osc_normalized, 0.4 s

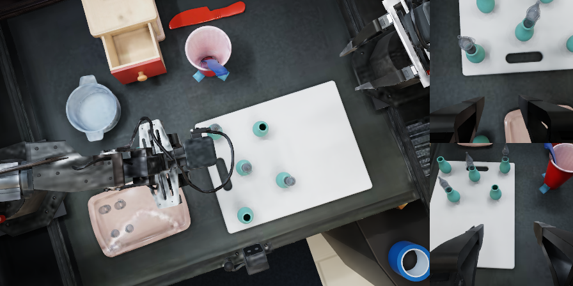R -15 -263 220, -5 76 -65, 100 7 0, 61. L -65 81 122, -3 -36 -93, -100 8 0, 43. Camera -106 25 753, 8 -3 -100, -32 -95 0

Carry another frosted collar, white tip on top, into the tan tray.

[0.000, 0.000, 0.000, 0.000, 0.000, 0.000, -1.00, 0.132, -0.229, 0.061, 0.001, 0.004, 0.024, -0.42]
